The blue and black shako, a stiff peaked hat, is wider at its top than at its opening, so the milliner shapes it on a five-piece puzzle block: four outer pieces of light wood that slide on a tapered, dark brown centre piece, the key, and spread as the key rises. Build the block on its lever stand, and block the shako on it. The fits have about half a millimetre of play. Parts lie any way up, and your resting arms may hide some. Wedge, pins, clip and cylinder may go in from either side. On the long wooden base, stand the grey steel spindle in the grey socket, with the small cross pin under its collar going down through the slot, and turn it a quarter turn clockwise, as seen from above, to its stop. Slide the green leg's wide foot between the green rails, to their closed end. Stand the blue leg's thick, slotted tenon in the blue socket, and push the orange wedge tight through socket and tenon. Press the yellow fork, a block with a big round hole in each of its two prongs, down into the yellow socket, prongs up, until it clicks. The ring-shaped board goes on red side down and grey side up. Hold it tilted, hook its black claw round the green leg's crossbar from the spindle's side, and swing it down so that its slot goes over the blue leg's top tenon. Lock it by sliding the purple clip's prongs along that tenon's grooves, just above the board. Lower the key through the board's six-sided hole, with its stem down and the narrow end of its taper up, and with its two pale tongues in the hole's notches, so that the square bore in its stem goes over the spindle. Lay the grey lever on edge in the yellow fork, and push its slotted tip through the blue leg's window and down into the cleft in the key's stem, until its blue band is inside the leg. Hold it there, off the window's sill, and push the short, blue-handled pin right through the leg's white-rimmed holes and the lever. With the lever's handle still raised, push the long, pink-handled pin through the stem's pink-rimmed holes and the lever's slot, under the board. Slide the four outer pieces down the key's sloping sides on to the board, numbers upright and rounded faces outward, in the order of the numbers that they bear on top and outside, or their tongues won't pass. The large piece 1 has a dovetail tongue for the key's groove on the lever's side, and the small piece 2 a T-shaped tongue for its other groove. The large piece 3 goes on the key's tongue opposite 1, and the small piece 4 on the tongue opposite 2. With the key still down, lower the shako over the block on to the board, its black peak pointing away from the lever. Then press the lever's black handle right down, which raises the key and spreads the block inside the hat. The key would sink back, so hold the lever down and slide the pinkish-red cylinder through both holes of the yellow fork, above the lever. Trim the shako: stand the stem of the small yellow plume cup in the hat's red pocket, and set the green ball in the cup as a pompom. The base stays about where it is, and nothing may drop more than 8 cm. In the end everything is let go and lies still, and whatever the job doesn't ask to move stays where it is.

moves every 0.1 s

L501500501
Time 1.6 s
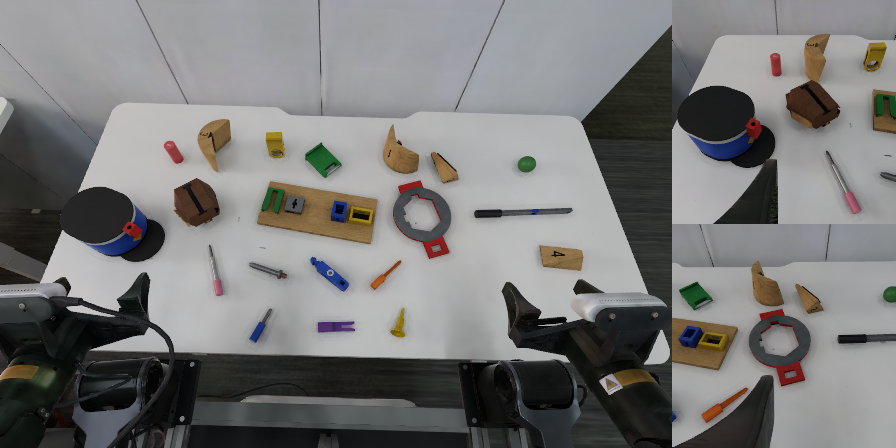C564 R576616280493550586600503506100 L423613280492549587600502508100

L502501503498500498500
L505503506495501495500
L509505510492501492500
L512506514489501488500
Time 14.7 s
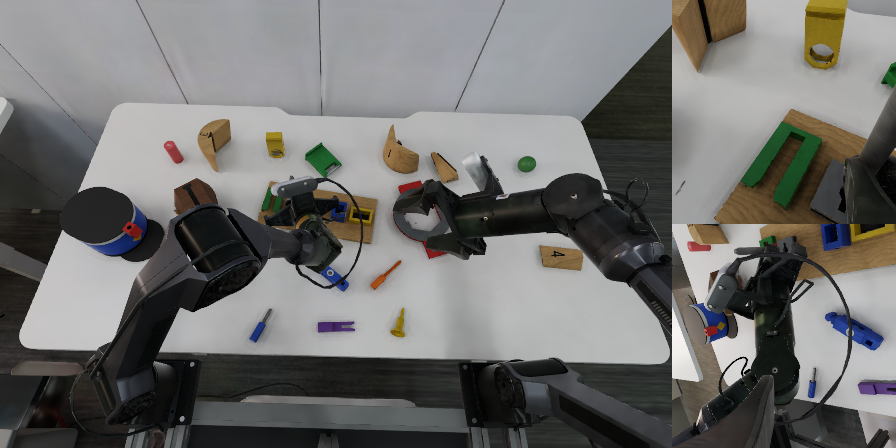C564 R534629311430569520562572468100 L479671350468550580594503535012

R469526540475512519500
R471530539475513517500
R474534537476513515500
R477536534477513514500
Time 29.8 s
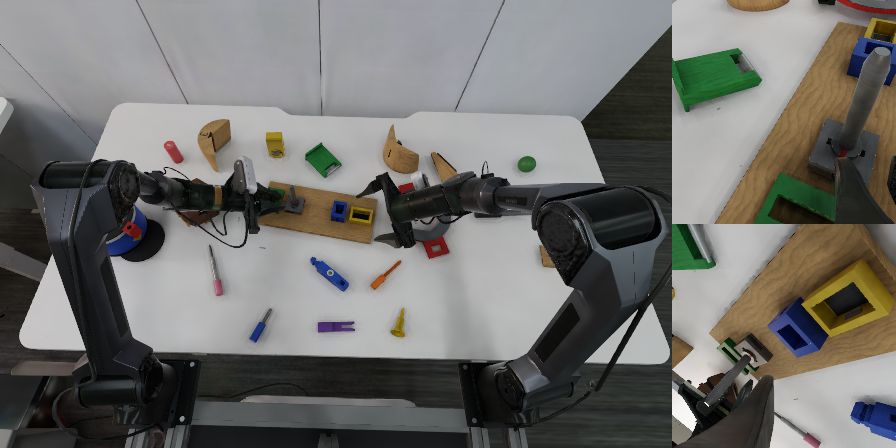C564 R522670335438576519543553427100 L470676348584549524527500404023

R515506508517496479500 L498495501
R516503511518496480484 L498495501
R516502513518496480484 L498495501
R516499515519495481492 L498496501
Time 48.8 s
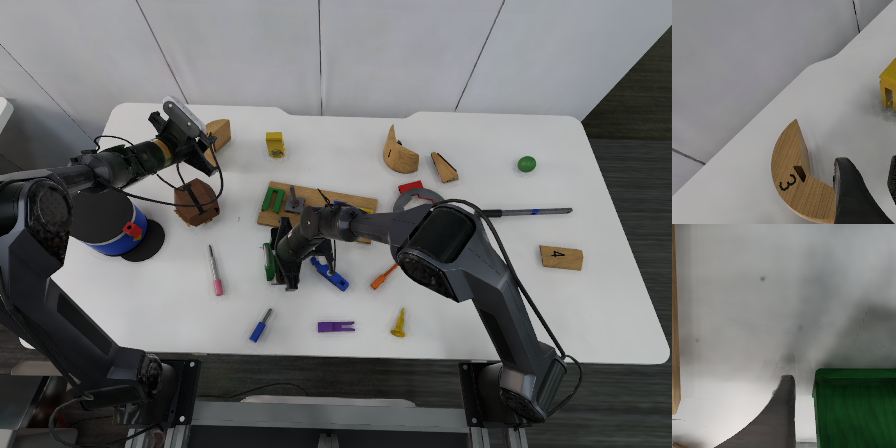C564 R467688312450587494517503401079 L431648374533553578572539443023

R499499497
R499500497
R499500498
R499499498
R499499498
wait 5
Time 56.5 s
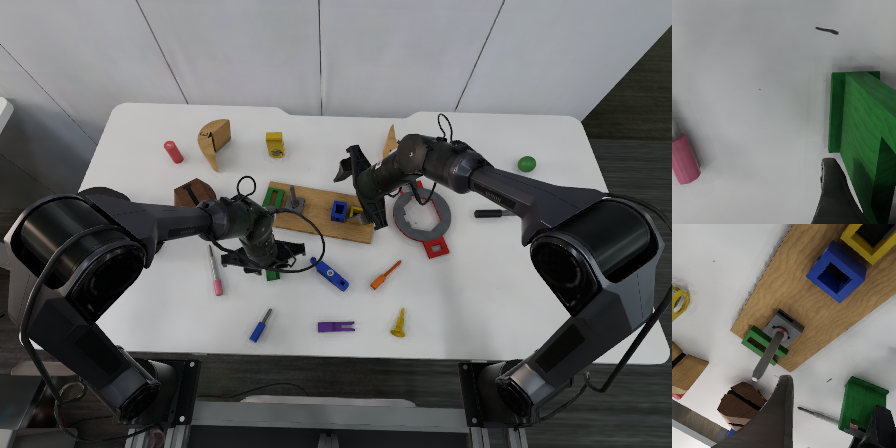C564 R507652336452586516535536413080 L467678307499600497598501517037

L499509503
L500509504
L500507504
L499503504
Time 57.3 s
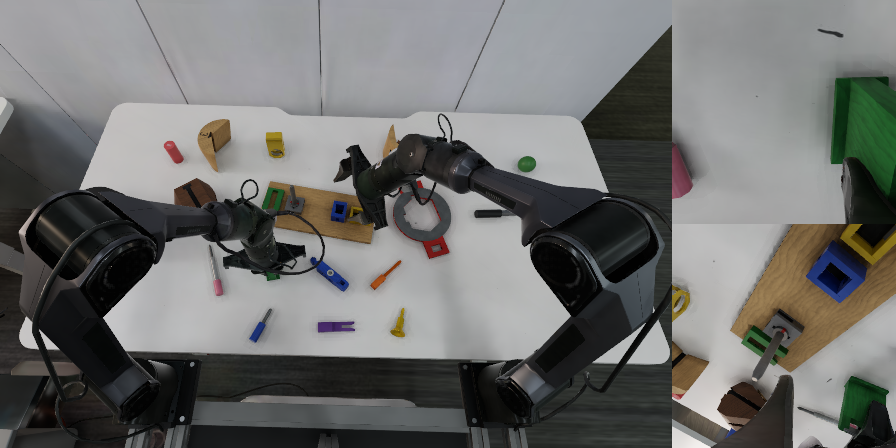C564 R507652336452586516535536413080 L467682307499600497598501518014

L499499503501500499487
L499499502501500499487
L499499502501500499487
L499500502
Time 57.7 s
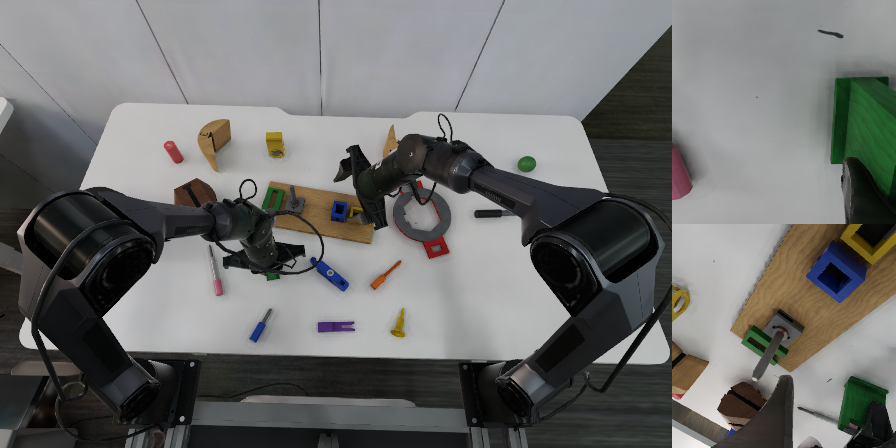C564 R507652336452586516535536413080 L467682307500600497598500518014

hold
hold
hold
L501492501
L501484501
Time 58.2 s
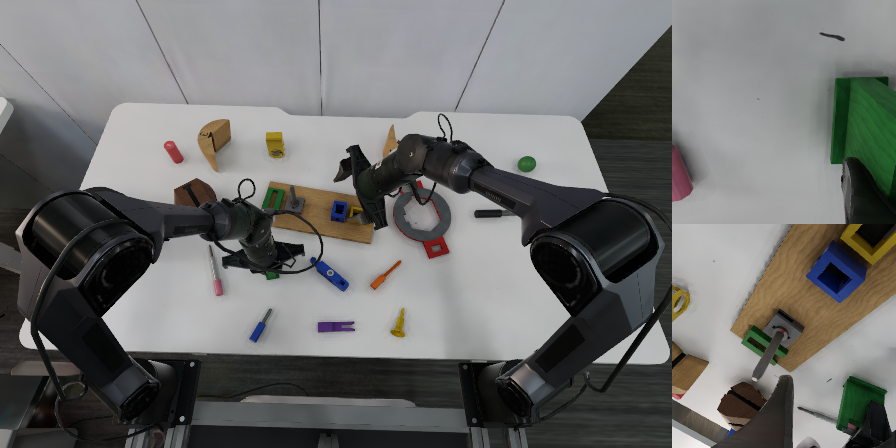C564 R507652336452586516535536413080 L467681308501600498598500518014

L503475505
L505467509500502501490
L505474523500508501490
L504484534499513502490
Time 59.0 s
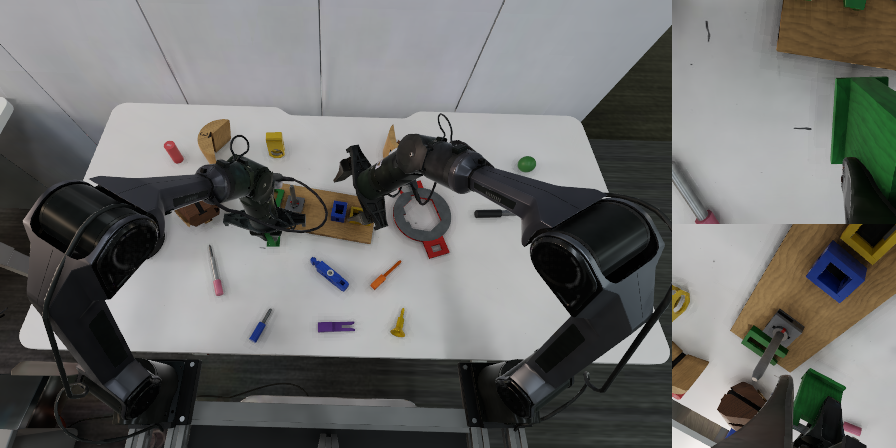C564 R507652336452586516535536413080 L467674326500600499600499499014

L493502514497510502490
L494503509498509502490
L493503507498508502490
L492503507498508502490
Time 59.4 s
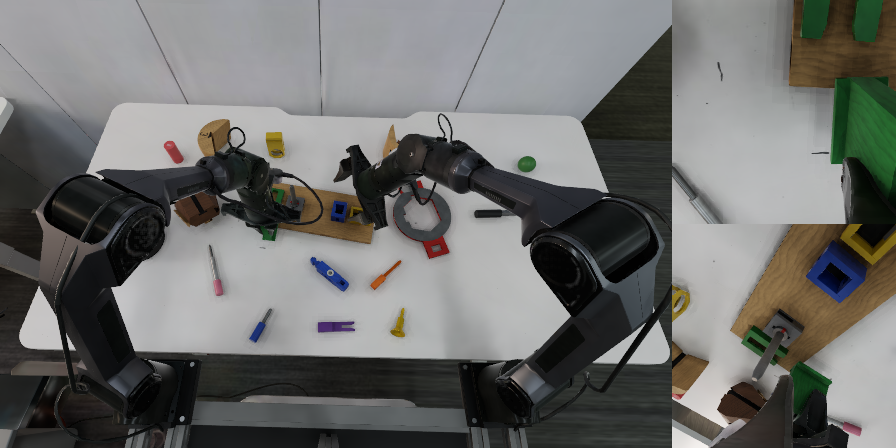C564 R507652336452586516535536413080 L464675329499600498599500489014

L492502506498507501490
L494502505498505501490
L496502504498505501490
L497502504498504501490
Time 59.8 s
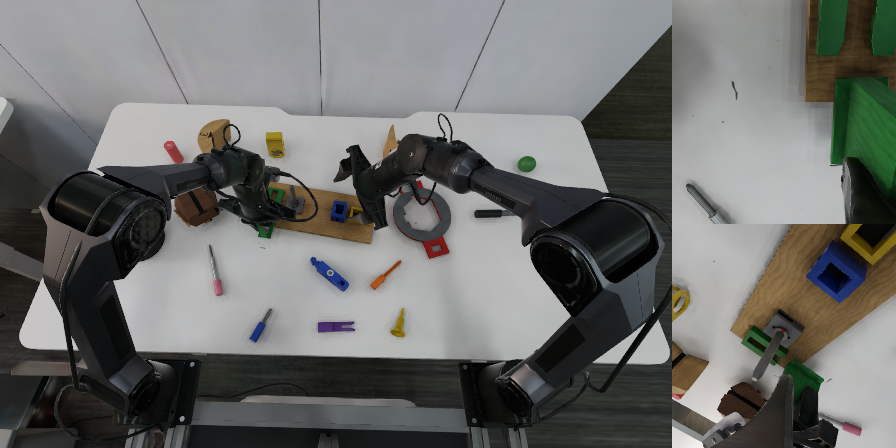C564 R507652336452586516535536413080 L462677332499600497599501484014

L497501505499504501490
L497501504499503501490
L499500502
hold
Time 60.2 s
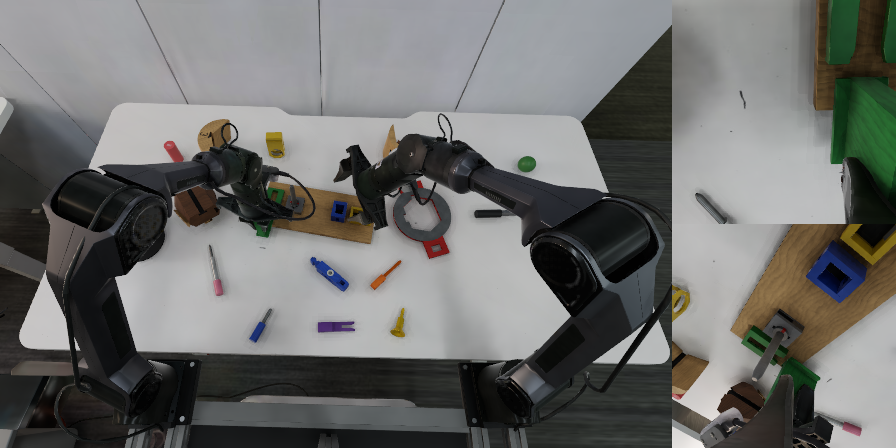C564 R507652336452586516535536413080 L460678333499600497598501482014

L501498501
L502498501
L501498500
L501499498
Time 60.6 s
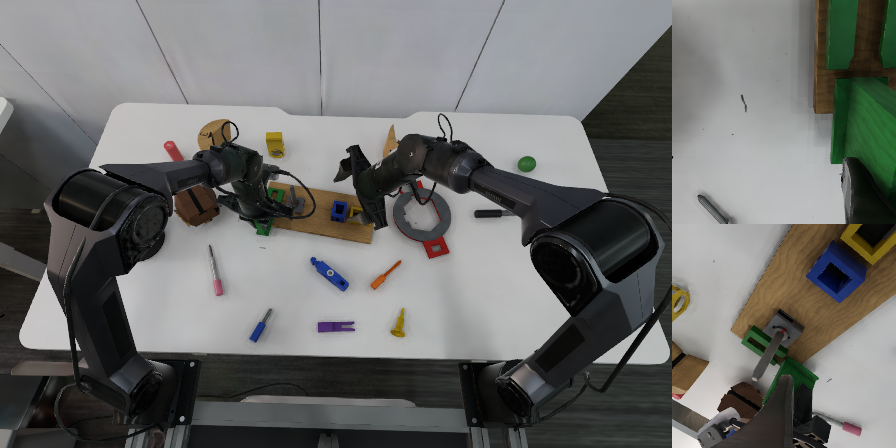C564 R507652336452586516535536413080 L460677333498600496598501482014

hold
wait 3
L501502501501500499490
L501504502502500499490
L501504503
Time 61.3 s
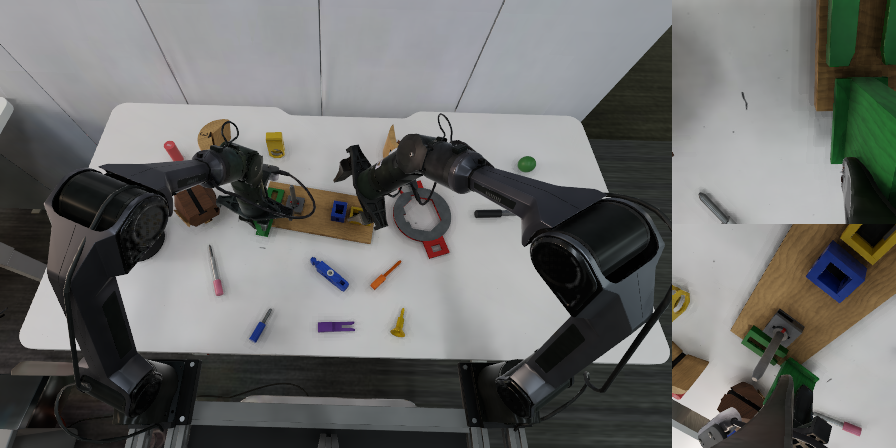C564 R507652336452586516535536413080 L460678333498600496598501481014

L501504503
L500503502
L500502502
L501500503
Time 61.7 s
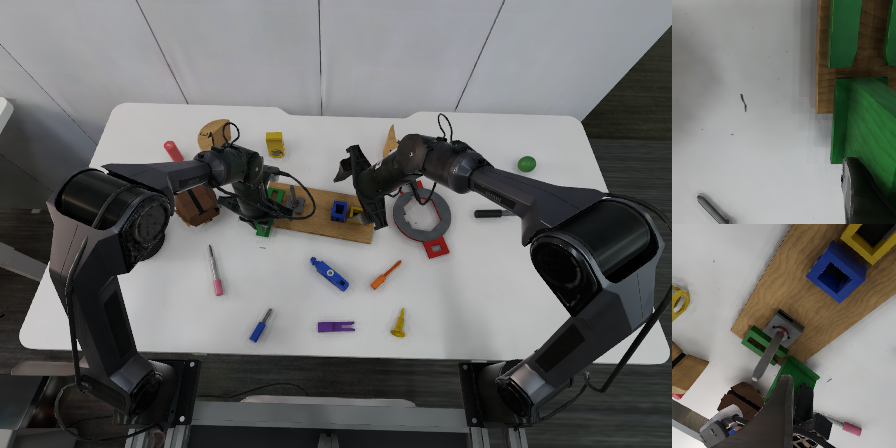C564 R507652336452586516535536413080 L460678333498600496598501481014

L501500503
L501500503
L501500502
L500500502
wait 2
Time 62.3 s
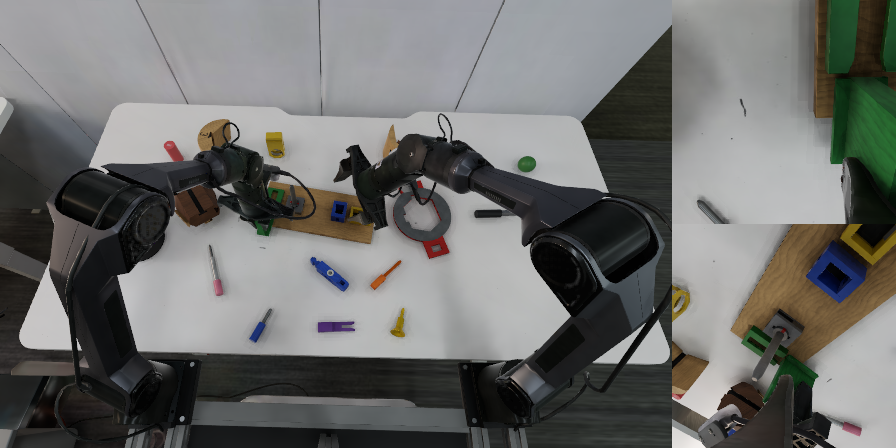C564 R507652336452586516535536413080 L460678334498600497598501481014

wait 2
L500500500
L501501501
L501501502
L500501502
L500500503
L500500503
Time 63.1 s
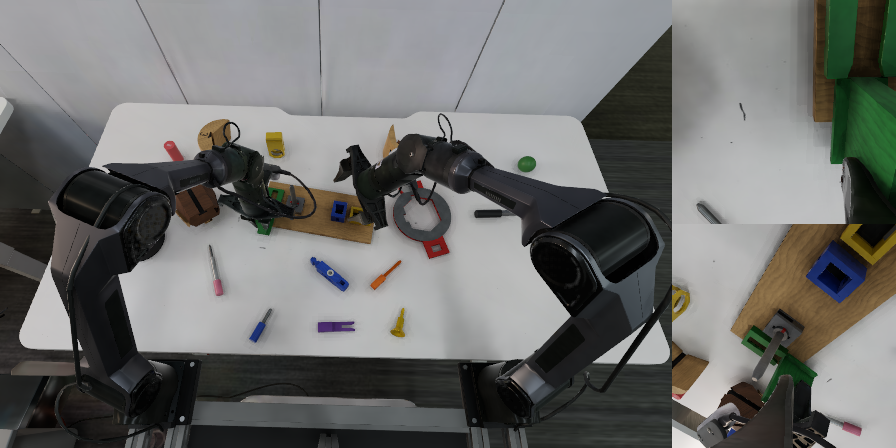C564 R507652336452586516535536413080 L461678335499600497598501481014

L501500503
L500501503
L500500503
L500500503
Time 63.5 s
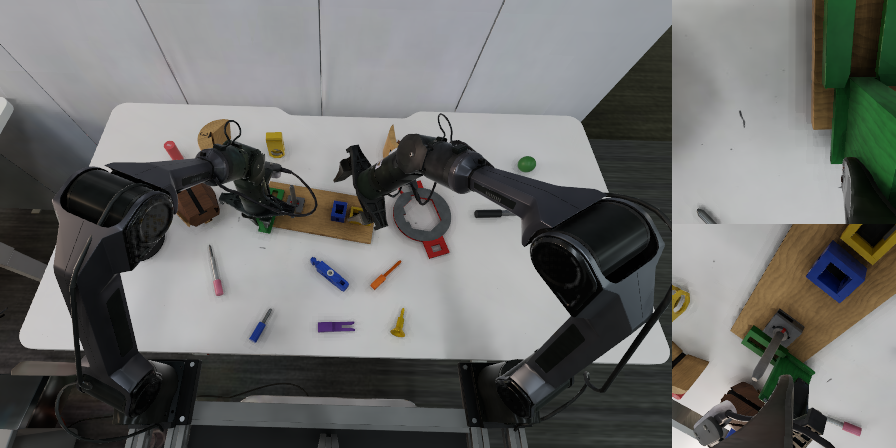C564 R507652336452586516535536413080 L461678336499600498598501481014

L500500503
L500500504500500499490
L501500504
L501500505
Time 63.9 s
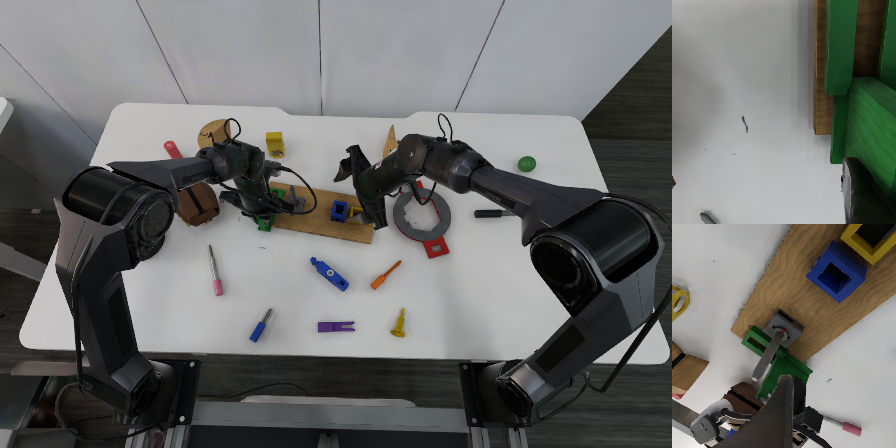C564 R507652336452586516535536413080 L461678337499600498598501480014

L501500503
hold
hold
hold
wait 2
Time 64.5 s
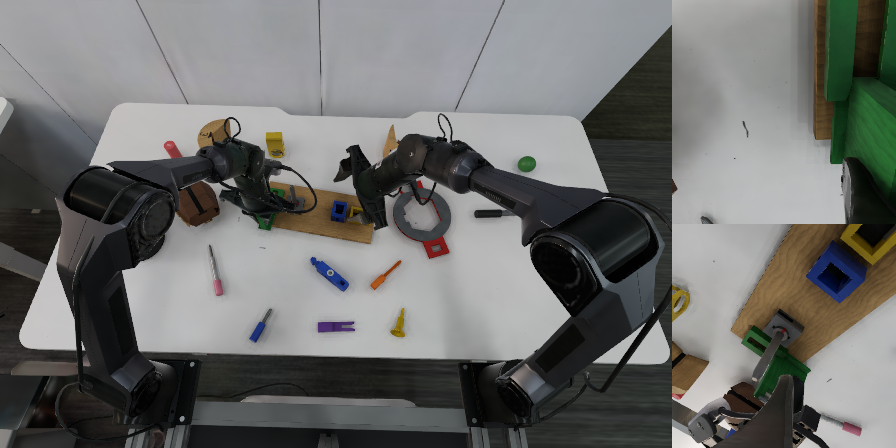C564 R507652336452586516535536413080 L461678338499600498598500480014

L501501504
L502502508
L502502511
L503501512
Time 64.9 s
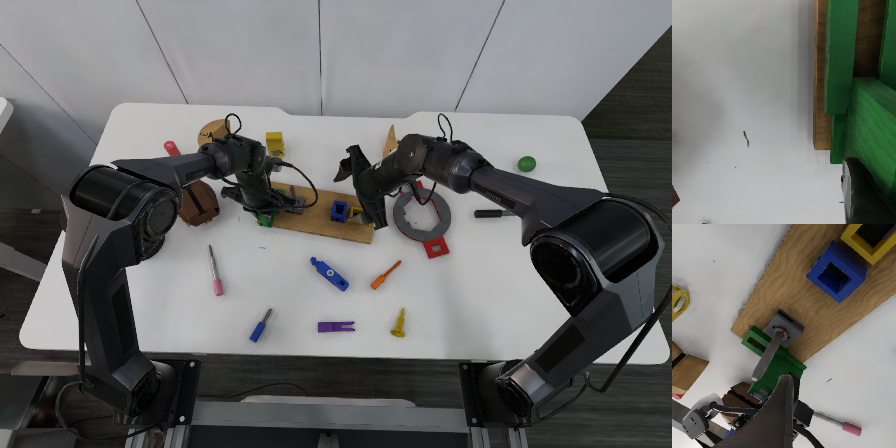C564 R507652336452586516535536413080 L462678340499600497598500481014

L503502512
L502502512
L502502513
L502502513
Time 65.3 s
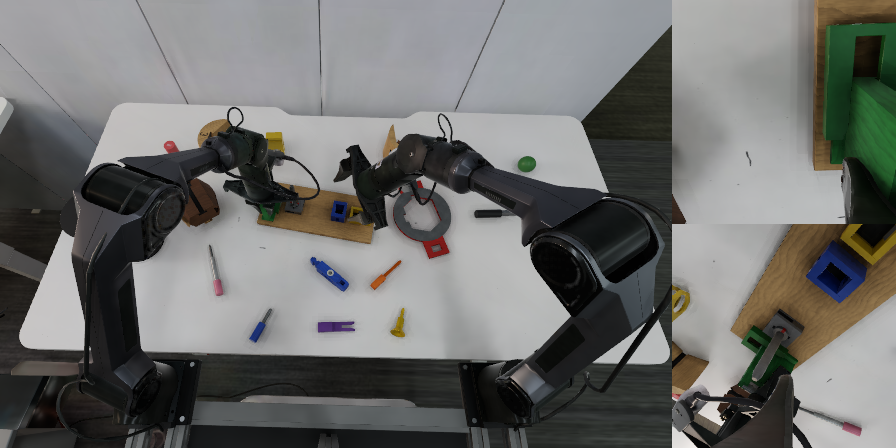C564 R507652336452586516535536413080 L462678344499600498598500481014

L502502508
L501502507
L501502507
L502502508
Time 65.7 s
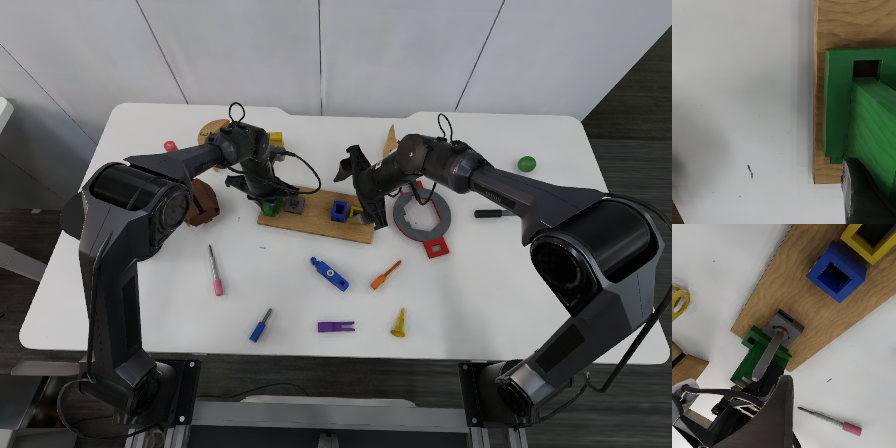C564 R507652336452586516535536413080 L463678347499600498598500481014

L502501508
L502500508
L501500507
L501500504
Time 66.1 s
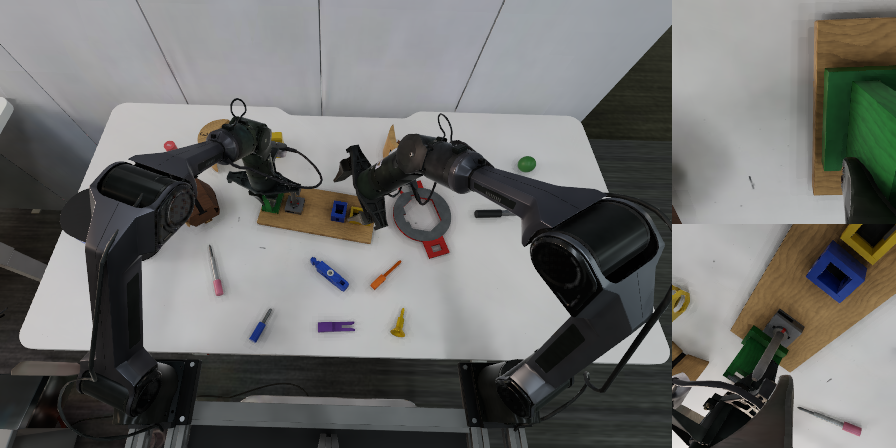C564 R507652336452586516535536413080 L463678350499600497598500481014

hold
hold
hold
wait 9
L500500501501500500514
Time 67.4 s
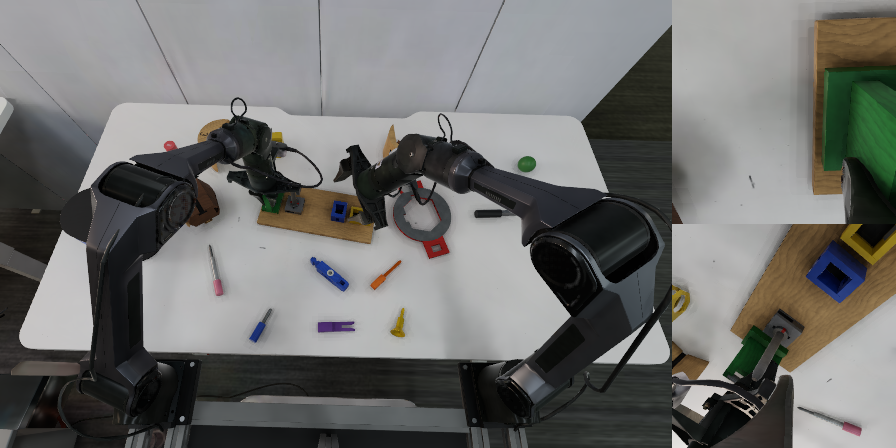C564 R507652336452586516535536413080 L463678350499600497598500481015

L500500501501500500513
L500500501501499500511
L499499498
L498499497
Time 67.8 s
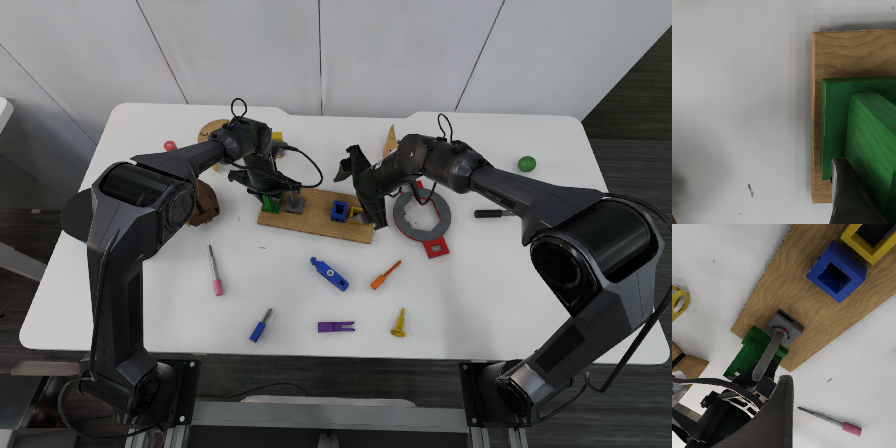C564 R507652336452586516535536413080 L464679351500600499598500481026

L498499497
L499500497
L499499498
L499500498
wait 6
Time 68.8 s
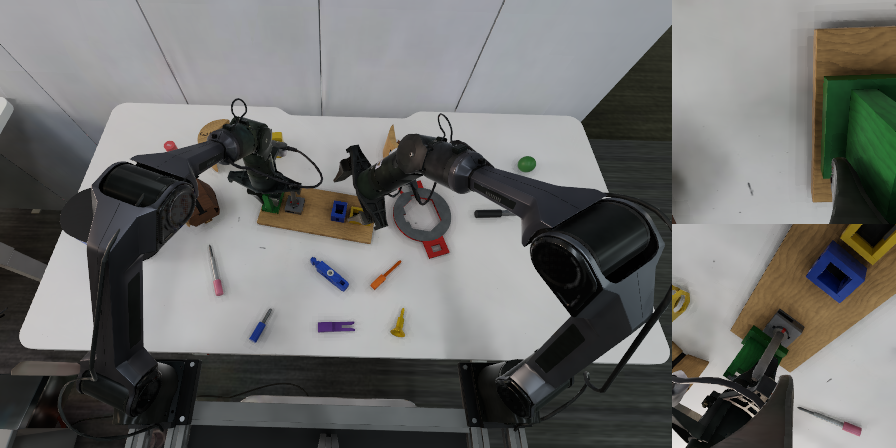C564 R507652336452586516535536413080 L464679351500600498598500482026

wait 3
R510495503503499499500 L501486501
R521490507506498498500 L502474501
R533486509508497496500 L502469503502500499500
R540486508509496495500 L502469507504500499500
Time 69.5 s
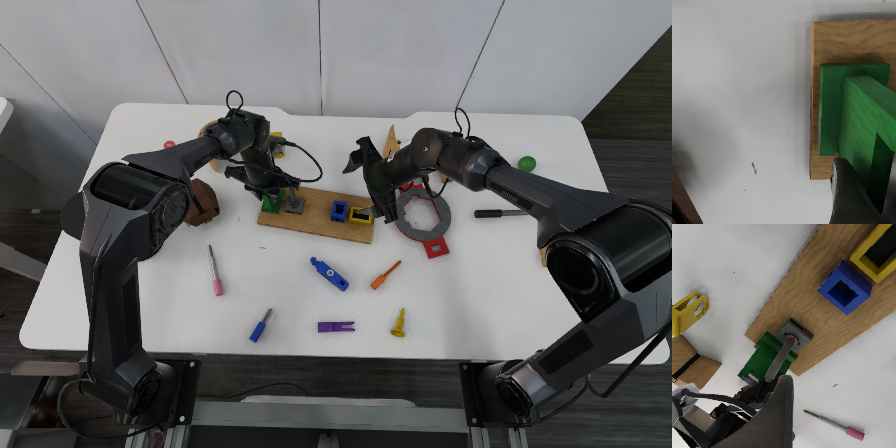C564 R513648340452585522535542416080 L463673350500600498598500482026

R539487506508495494500 L502475507504500499500
R539488504508495493500 L502470509505499498500
R540488502508494492500 L502464510507499497500
R534491501507495493500 L502466510507499497500
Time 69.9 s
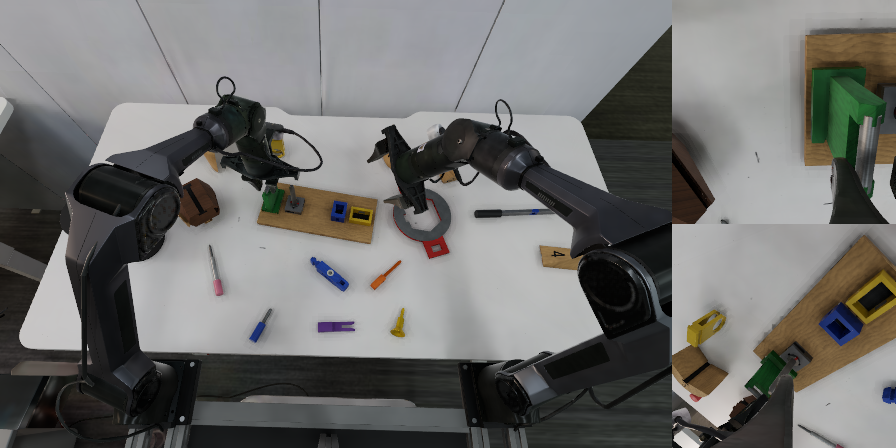C564 R526642342456585529541548423080 L464664352501600503598499482026

R529493499505496494500 L503462508508498497500
R524495498504496495500 L502459505508497496500
R523495497504496495500 L502454504508496496500
R519497497503497496500 L502452502508494495500
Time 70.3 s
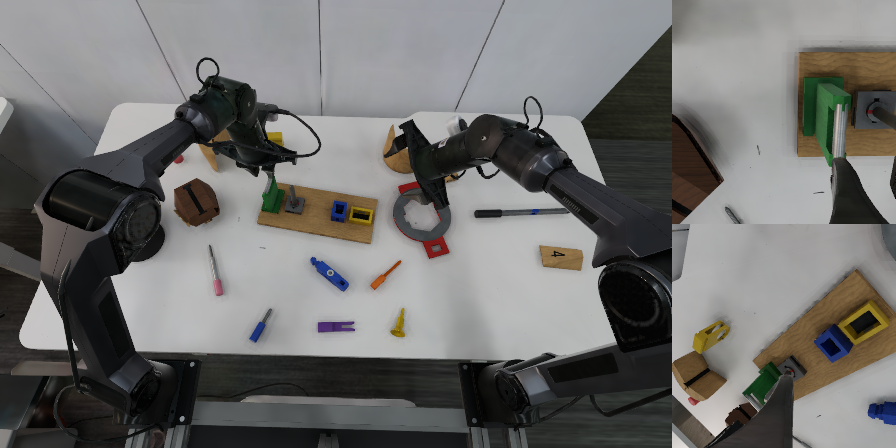C564 R534638343459585533545551427080 L464651353504599511599497485026

R516500497502497496500 L503453501509492493500
R513502497501498496500 L505453501509491492500
R509503497501498497500 L506457492507487490500
R505504497 L507461483504483488500
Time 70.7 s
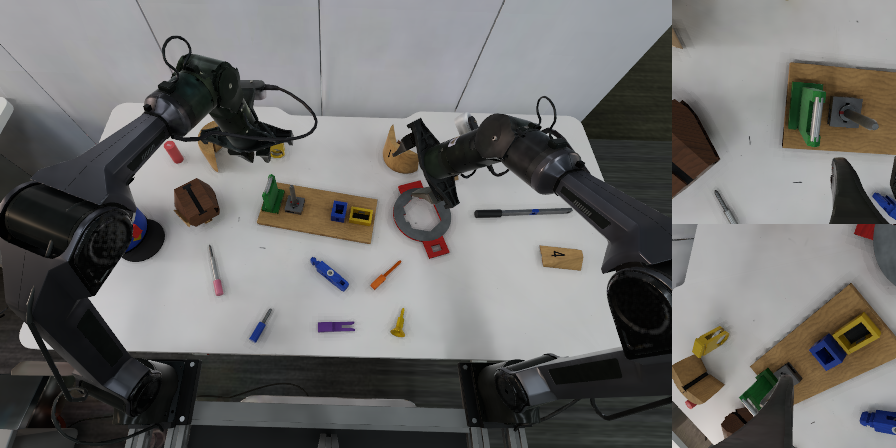C564 R537637343461585535547551428080 L465637352509598519599492494026

R503504497 L506475486501487491500
R502504498 L507483482498487491500
R502504498 L508488476495485490500
R502504498 L511493469492482489519
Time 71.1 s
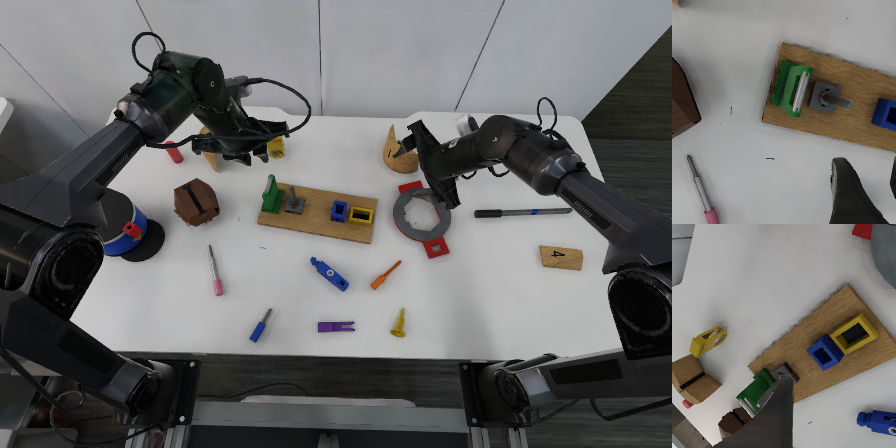C564 R537638342461585534548551429080 L465630344516597520597481514030

R501503499 L514497468490482488519
L516502468488483489509
L517505468487483489500
L519507468485483490500
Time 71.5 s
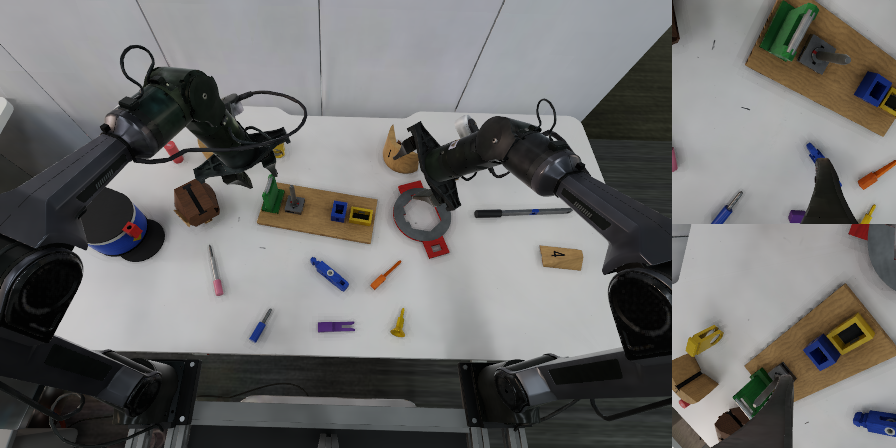C564 R537638342461586534549550429080 L469630334523597511589474537044

L520509469485484490500
L522512469483485491500
L523513469483485492500
L524516470481486493500
